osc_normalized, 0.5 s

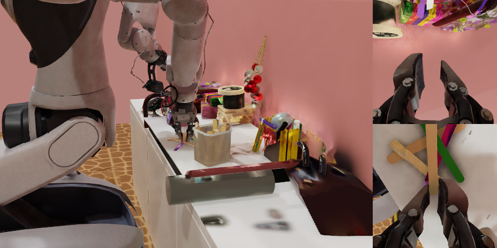R 339 -14 22, 7 27 -96, 97 -24 0, 9. L 381 241 187, 71 42 -57, -50 86 1, 21. Camera 49 -1295 466, 22 93 -29, 97 -23 0

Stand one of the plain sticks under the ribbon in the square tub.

[0.000, -0.002, 0.199, 0.000, 0.005, 0.002, 0.91, 0.000, 0.000, 0.000, 0.000, 0.000, 0.000, 0.66]
